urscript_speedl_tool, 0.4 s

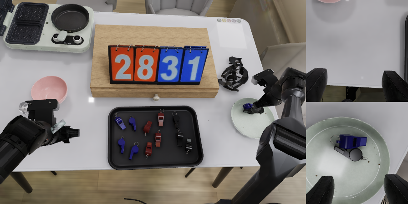R 495 767 424, 11 98 15, 89 -17 43, 57. L -219 671 248, -3 92 39, 100 1 5, 59. Camera 869, 8 88 47, 100 -10 0

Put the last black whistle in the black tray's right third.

speedl(in_tool([0.012, 0.003, 0.095, 0.13, -0.10, -0.57]), a=5) # right
rq_move(82) # right
speedl(in_tool([0.000, 0.000, 0.000, 0.00, 0.00, 0.00]), a=5) # left
rq_move(73) # left
